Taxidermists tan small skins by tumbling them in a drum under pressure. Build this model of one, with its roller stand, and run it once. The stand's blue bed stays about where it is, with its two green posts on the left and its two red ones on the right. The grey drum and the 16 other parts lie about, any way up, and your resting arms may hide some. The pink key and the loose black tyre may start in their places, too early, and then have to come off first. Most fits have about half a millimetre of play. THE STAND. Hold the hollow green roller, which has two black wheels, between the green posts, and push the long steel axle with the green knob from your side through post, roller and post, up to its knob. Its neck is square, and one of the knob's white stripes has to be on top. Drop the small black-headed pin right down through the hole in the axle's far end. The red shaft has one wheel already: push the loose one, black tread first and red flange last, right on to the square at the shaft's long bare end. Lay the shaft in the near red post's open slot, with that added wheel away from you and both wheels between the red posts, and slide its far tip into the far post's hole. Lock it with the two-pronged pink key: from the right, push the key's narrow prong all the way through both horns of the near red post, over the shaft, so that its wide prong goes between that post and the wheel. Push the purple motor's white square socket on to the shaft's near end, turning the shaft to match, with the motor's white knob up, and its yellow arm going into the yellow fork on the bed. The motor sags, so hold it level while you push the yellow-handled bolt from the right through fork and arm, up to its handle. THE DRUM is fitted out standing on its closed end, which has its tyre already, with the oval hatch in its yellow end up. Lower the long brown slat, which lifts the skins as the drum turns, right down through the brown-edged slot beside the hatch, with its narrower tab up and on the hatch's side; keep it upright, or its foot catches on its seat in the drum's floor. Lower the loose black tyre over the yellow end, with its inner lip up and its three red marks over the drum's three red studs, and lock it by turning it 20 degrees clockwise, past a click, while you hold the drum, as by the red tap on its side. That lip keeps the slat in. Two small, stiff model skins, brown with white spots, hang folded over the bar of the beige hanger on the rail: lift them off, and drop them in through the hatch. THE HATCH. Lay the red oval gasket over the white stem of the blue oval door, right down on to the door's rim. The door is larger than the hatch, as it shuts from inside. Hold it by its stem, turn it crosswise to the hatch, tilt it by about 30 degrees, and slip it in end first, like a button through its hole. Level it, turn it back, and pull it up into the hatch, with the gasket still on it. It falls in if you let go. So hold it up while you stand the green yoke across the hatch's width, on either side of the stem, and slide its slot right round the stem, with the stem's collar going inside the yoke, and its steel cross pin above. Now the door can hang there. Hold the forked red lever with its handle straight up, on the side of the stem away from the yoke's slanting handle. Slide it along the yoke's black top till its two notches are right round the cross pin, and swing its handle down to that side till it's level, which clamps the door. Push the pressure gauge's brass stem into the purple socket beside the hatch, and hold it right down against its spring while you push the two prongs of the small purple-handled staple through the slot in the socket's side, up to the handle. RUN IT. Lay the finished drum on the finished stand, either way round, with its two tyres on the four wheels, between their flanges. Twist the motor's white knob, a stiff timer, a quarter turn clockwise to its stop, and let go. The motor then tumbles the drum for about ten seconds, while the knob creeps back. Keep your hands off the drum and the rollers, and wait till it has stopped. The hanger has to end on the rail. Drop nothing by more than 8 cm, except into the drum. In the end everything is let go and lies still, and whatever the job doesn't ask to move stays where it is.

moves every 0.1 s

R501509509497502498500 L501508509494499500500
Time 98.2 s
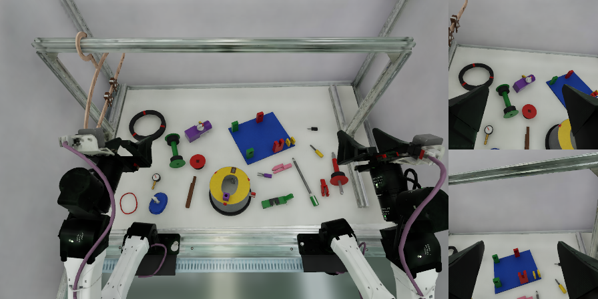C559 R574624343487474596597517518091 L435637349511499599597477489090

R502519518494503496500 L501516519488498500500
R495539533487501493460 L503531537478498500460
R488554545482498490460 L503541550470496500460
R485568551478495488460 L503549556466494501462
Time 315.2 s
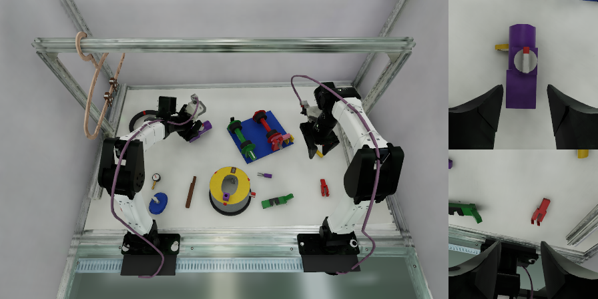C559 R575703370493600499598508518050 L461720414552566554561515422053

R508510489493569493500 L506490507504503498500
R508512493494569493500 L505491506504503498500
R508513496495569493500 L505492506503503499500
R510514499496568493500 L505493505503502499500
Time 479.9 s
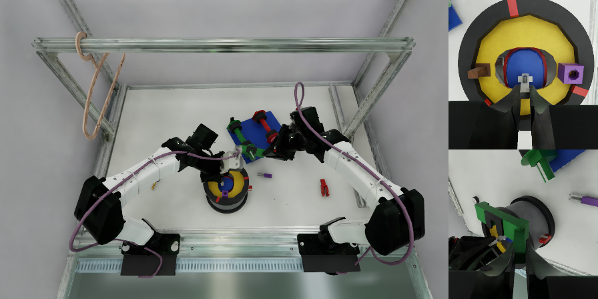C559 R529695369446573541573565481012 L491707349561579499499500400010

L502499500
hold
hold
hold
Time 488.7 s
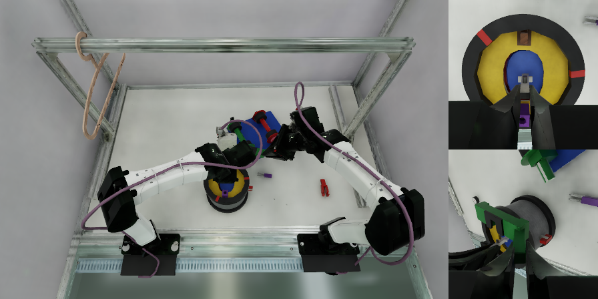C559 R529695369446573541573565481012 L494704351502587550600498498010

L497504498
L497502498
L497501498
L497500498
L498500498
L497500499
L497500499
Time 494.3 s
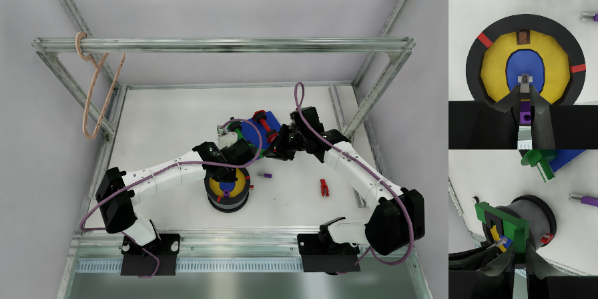C559 R529695369446573541573565481012 L495703352505587549600498493010

L499506500
L499505500
L499505499
L499504499
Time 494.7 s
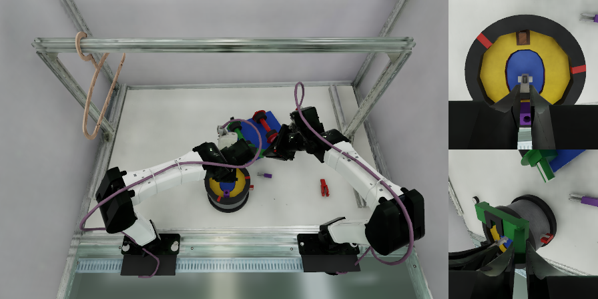C559 R529695369446573541573565481012 L495704352505587549600498493010

L499504499
L498503499
L498503499
L498503499
L498503499
L498502499
L498502499
L498502499
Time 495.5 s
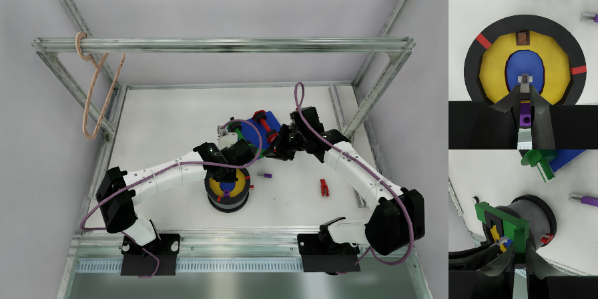C559 R529695369446573541573565481012 L495704352505587549600498493010

L498501499
L498501499
L498500499
L498500499
L498500499
L498500499
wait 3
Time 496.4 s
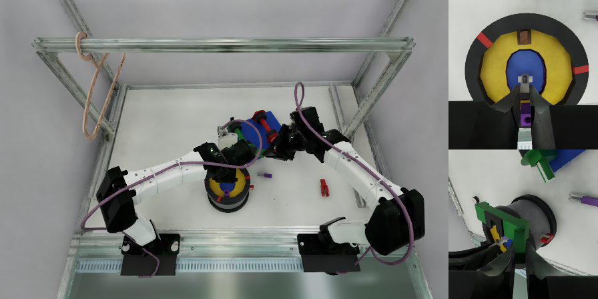C559 R529695369446573541573565481012 L494704351504587548600499493010

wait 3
L501500500500499500491
L502500500
L502500501
L503499501500498500491
L503498501
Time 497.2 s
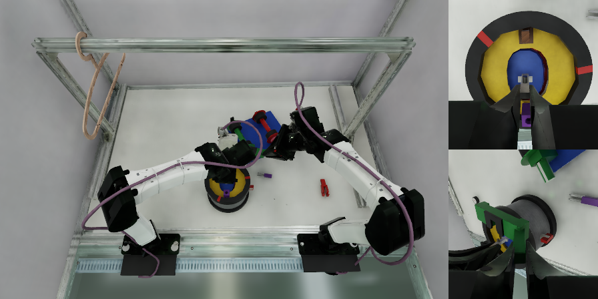C559 R529695369446573541573565481012 L494706351503588547600500494010

L503496501
L504494502
L505494502
L505494502
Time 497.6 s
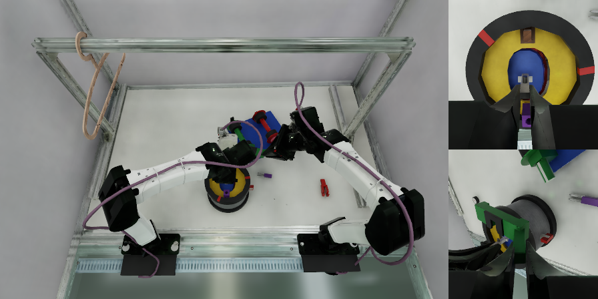C559 R529695369446573541573565481012 L494705351502588547600501495010

L504495502
L502497501
hold
hold
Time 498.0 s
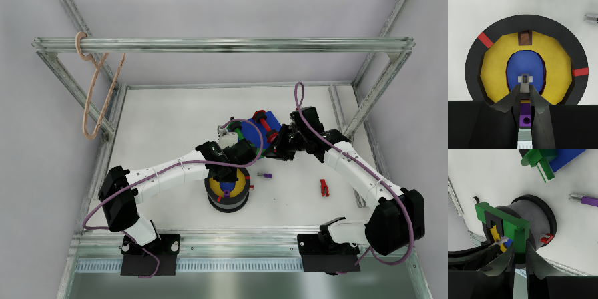C559 R529695369446573541573565481012 L494704352503588548600499496010

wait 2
L500499500
L501498500
L501497500
L500497500
L500498499
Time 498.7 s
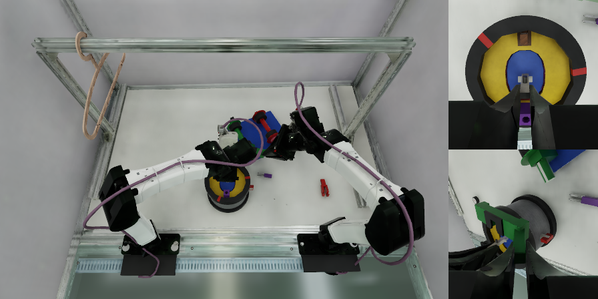C559 R529695369446573541573565481012 L495704352503588548600499496010

hold
hold
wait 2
R496490500500499499490
R492479499500498499490 L500499499
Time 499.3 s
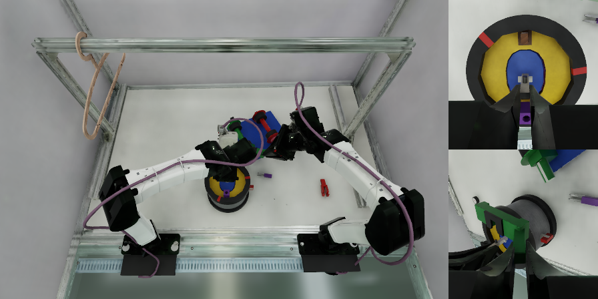C559 R529695369446573541573565481012 L495703352502588548600500496010

R485473498501495500490
R477472497501493500490 L500499499
R468496491499490499490
R461517487497488498490
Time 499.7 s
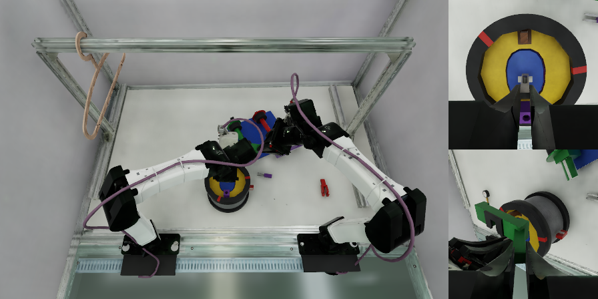C559 R524686369442571541573567488012 L495703352502588548600500495010

R459531483497488497490
R459535484499489498490
R468532483500493499490
R475527483501497500490
